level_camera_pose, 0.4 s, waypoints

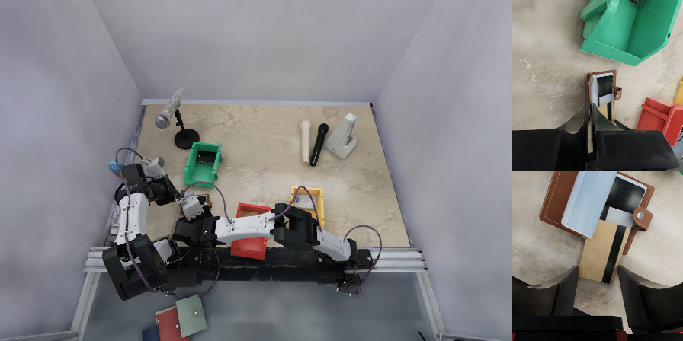R -196 938 281, -33 73 61, 87 -3 50, 57. L -279 885 380, 35 77 53, 87 -48 11, 2. Camera 962, 1 87 48, 100 -1 0
R451734320467573561587497550057 L430721345535577553587452511002

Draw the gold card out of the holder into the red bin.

R456725316466573560586498551051 L431722344535578552587453512000
